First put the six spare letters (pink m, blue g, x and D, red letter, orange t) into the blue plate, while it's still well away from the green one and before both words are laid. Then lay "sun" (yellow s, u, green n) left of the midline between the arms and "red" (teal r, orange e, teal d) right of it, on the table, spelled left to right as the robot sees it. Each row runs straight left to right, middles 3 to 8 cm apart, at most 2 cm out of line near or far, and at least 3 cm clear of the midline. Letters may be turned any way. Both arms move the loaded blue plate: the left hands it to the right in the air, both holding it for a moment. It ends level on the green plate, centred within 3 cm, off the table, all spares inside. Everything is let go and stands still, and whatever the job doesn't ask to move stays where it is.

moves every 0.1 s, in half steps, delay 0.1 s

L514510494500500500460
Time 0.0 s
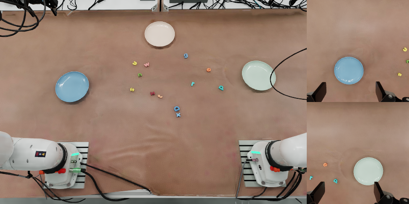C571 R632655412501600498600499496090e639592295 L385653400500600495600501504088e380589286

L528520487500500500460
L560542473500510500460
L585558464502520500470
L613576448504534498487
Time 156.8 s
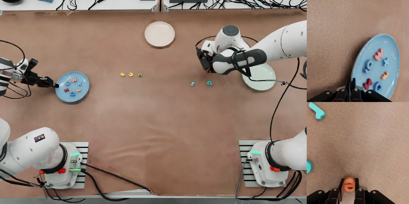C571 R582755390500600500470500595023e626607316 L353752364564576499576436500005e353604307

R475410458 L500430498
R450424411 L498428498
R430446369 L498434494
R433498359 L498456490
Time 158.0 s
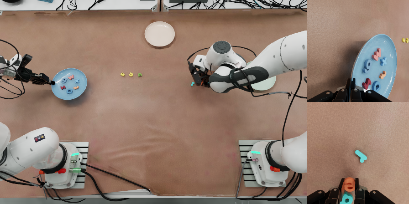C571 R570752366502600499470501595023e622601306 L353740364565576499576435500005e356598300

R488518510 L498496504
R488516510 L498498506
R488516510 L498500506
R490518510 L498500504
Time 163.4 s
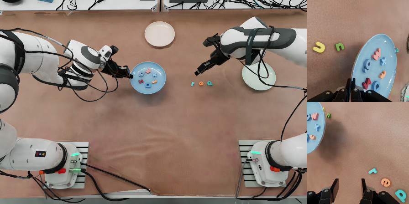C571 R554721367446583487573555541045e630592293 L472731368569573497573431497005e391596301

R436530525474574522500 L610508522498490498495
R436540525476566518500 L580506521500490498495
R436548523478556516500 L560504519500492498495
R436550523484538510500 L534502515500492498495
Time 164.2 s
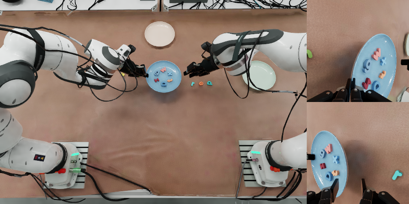C571 R541728367434575499575566501045e627596299 L489732369569572497572431498005e397601307

R443542529500506504500 L502498508500492500495
R455534529500506504500 L504498506500494500495
R463528527500506504500 L502498502
R474522526500506504500
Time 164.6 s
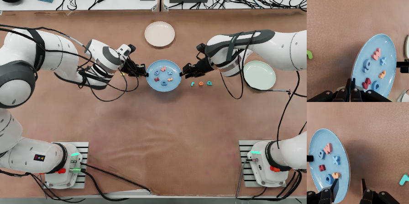C571 R537731368434575499575566501045e625598303 L489732370569573499573431499005e397601307

R478518526502506504500
R480516524502506504500
R480516524502506502500
R482518520
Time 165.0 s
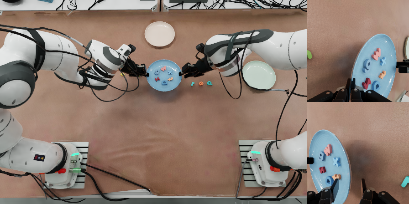C571 R536731369434575500575566499045e625599304 L489732370569572499572431500005e397601307

R484518514
R490514508
R496506504
hold
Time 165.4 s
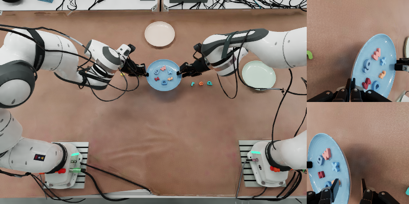C571 R533734371433575501575567499045e624601307 L489732370569572499572431500005e397601307

R504492498
R506492498
R506492496
R506492496
R506492496
R506492496
R506492496
R506494496
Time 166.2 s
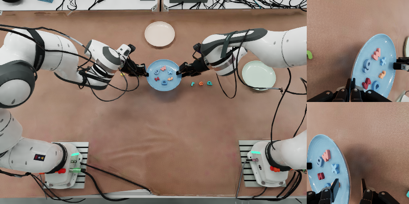C571 R533734372433574501574567499045e624602308 L489732370569572499572431500005e397601307

R506496494
R506498492
R506500492
R504502494
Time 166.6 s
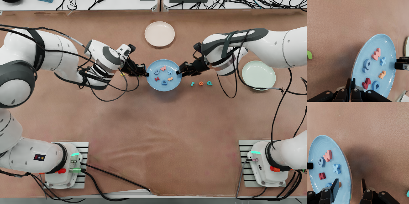C571 R533733372433574501574567499045e624601307 L489732370569572499572431500005e397601307

R502500496
hold
hold
hold
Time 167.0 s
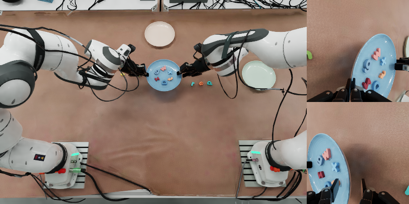C571 R534733371434575501575566499045e624601307 L489732370569572499572431500005e397601307

R498500500498500504500
R496502500
R496502500498500504460
R498502502500498504460
R498504502500498502460
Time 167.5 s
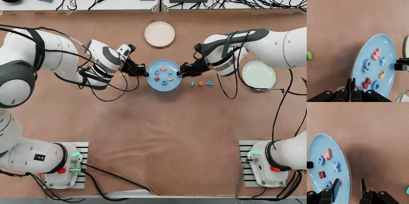C571 R533733371433574501574567498035e624601307 L489732370569572499572431500005e397601307

R500504502500498502474
R500504502500498502490
R498502502502498502495
R498502504502498502495
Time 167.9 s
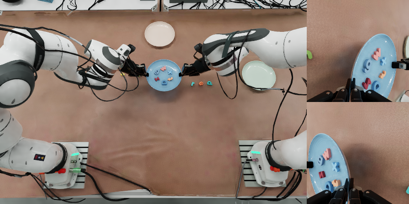C571 R533733370432574501574568498005e624601307 L489732370569572499572431500005e397601307

R498504504500498500495
R498504502
R498504504
R498504504
R498504504
R498504504
R498504504
R498504504
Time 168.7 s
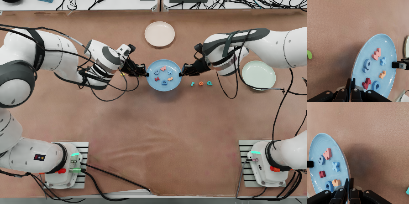C571 R533733370432573500573568499005e624601307 L489732370569572499572431500005e397601307

R498504504
R496504502
R498504502
R498504502
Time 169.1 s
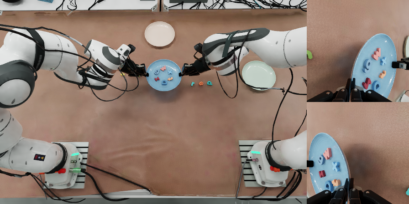C571 R533733371432573500573568500005e624601307 L489732370569572499572431500005e397601307

hold
hold
hold
hold
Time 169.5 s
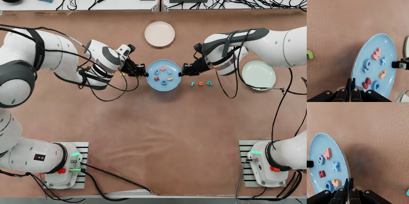C571 R533733371432573500573568499005e624601308 L489732370569572499572431500005e397601307

hold
L502498500500500500530
L502498500500500500530
L502498500500500500530
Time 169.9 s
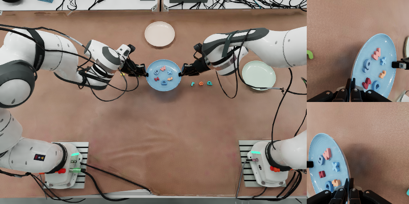C571 R533734371432574500574568498005e624602308 L489732370569572499572431500018e397601307

L502498500500500500516
R496494500
R496492500
R496494498
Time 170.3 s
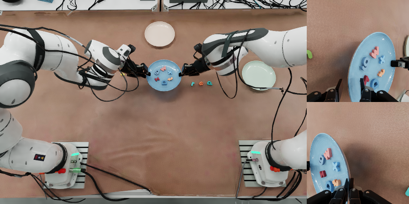C571 R533734371433574500574567498005e624602308 L489732370569572499572431500035e397601307

R498494496
R498496496
R500496496
R500496496
R500496496
R502496498 L488488502
R502496498 L474476502
R518496498 L448452501
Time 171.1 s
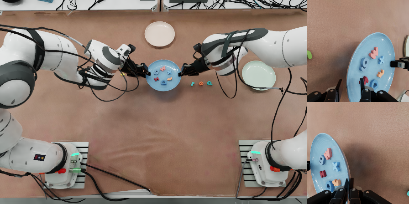C571 R533734371432574500574568498005e624602308 L489731371569572500572431499035e396600305

R534496501 L420434497
R566496501 L386416492
R594496502 L362408487
R630496498 L360414481
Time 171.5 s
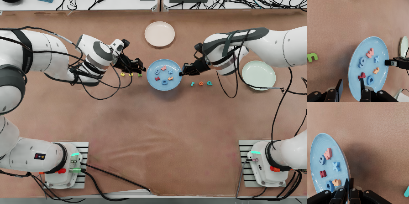C571 R535734372433574501574567498005e625601308 L481722373571571500571429499035e393596299

R652492495 L368426478
R674490491 L396450476496500504500
R684486489 L422468477496500504500
R688486485 L450486479496500504500
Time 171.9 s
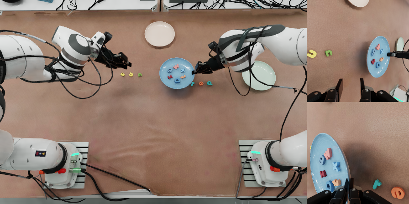C571 R559735375433574501574567498005e632598305 L463709373571571501571429498035e388589286

R686484483 L470498483494500504500
R682486483 L482504486494500504500
R678486483 L486506488494502504500
R676488485 L486506490496502504500
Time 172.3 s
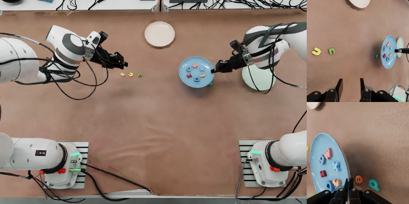C571 R583735376433574501574567498005e639595301 L461709372571571501571429499035e387588282

R674488487 L486506490496500504500
R674488487 L488504494
R672488489502498502496 L490502496
R670486493 L494500498
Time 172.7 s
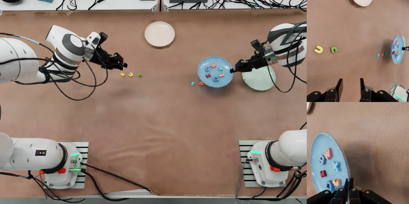C571 R610735376434575500575566498005e646594299 L460710371570572500572430500035e387588282

R668484499
R668486503
R668490505
R668500507
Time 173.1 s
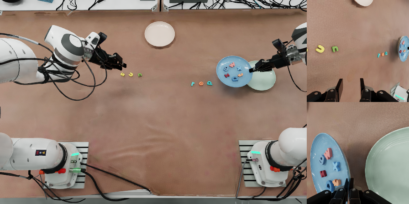C571 R640732375435576501576565499005e654595298 L459709371569572500572431500035e387588282

R670510511500498506496
R658522511498498506496
R648530511498498506496
R622538510498496506496
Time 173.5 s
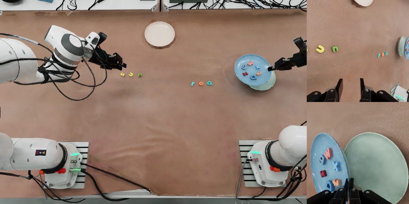C571 R664732376435576503576565498005e661598301 L459709371569572500572431500035e387588282

R600544510498496506496
R564548505498496506496
R538548503498496506496
R518538498498496506496
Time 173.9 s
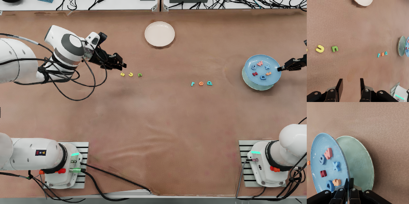C571 R676737378435576502576565498005e667603306 L459709371569572500572431500035e387588282

R510524496500496506496
R508512496500496506496
R506506496500496506496
R506504496500496504496
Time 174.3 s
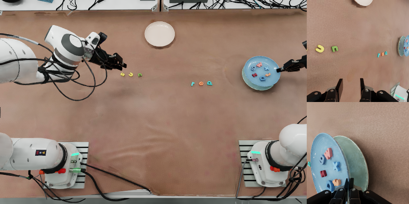C571 R677739378435576502576565498005e668605308 L459709371569572500572431500035e387588282

R506506494
R506508494
R506508494
R504506496
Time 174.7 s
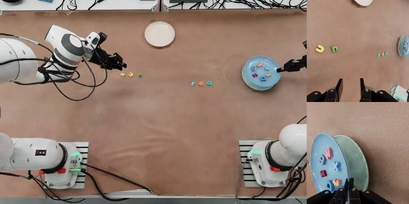C571 R677740377433575501575567499005e669606309 L459709371569572500572431500035e387588282

hold
hold
R498496502
R498496502
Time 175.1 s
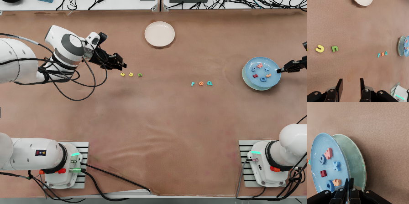C571 R678741377433574500574567499005e670607309 L459709371569572500572431500035e387588282

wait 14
R500508498
R500516498
R500526498
R500536500
R500542500
R500546502
R502546504
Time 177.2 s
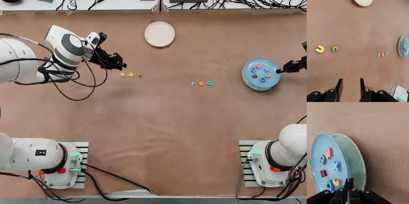C571 R677742377433574500574567499005e670607310 L459709371569572500572431500035e387588282

R502542504
R504536506
R504530508
R504526510
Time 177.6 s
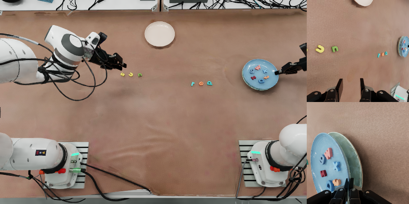C571 R677745376433574499574567498005e670608311 L459709371569572500572431500035e387588282

R504522510
R504522510
R504522510
R502520510
R500516510
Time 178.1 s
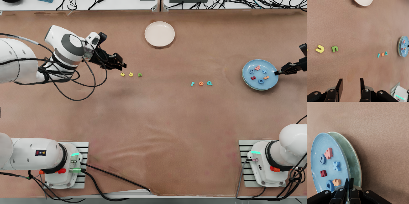C571 R677746376434575499575566499005e670609311 L459709371569572500572431500035e387588282

R496510510504500502514
R496502510504500502512
R498496510504502502512
R500496510
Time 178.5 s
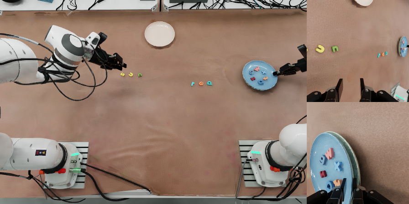C571 R676748376434575499575566500017e671610312 L459709371569572500572431500035e387588282

R506490508
R512484506
R518478504
R524470502
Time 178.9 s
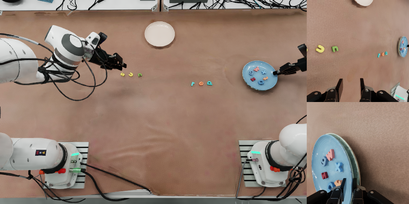C571 R677747377434575500575566500017e671610312 L459710371569572500572431500035e387588282

R532456501
R540440497
R550408493
R558380489
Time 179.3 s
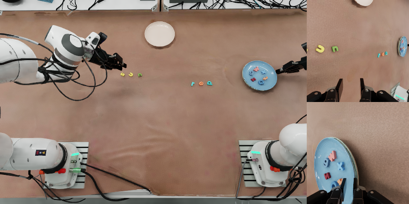C571 R681743379433574502574567501017e671609311 L459710371569572500572431500035e387588282

R554362485
R546354485
R532376483494502498500
R520400482492502498500
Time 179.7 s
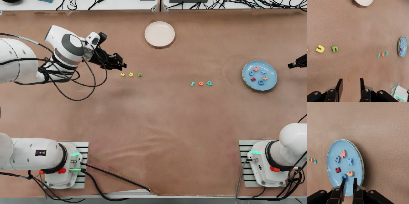C571 R688727380432574502574567502017e671605306 L459710371569572500572431500035e387588282

R510438482492502498500
R506466482492500500500
R504484480492500500500
R504490480492502500500
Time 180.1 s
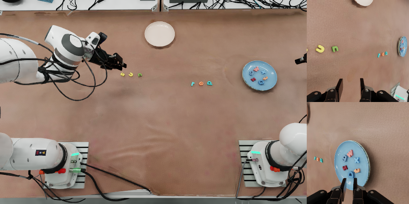C571 R689719380433574502574567502017e669602303 L459710371569572500572431500035e387588282

R506490482492502500500
R506490482492502500500
R506490486494502500500
R504490490
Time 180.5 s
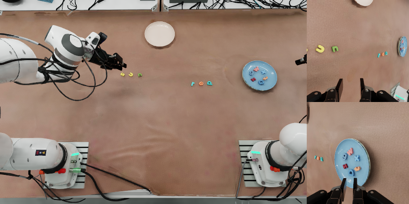C571 R689719378433574501574567500017e669602303 L459710371569572500572431500035e387588282

R502490496
R500492498
R498494500
hold
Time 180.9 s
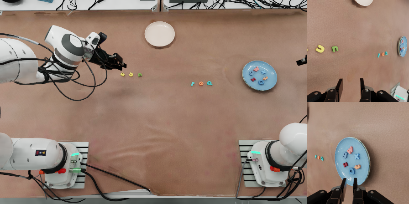C571 R690718377433574501574567499017e669602302 L459709371569572500572431500035e387588282

hold
hold
hold
hold
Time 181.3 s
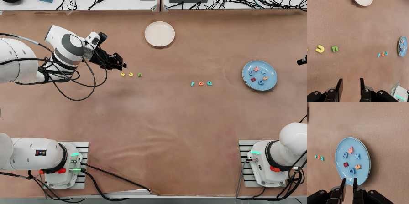C571 R690717378433574501574567499017e669601302 L459709371569572500572431500035e387588282

hold
hold
hold
hold
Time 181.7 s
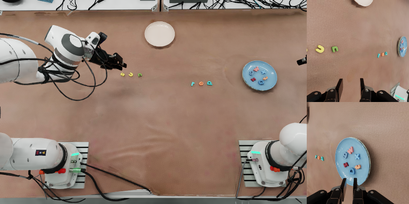C571 R690717378433574501574567499017e669601302 L459709371569572500572431500035e387588282

hold
hold
hold
hold
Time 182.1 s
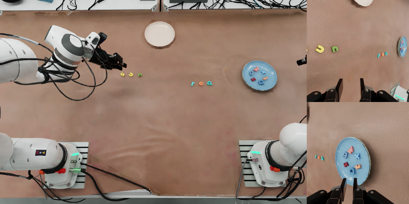C571 R690717377433574501574567499017e669601302 L459709371569572500572431500035e387588282

hold
hold
hold
hold
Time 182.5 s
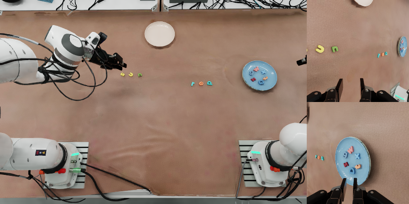C571 R690717377433574500574567499017e669601302 L459709371569572500572431500035e387588282

done
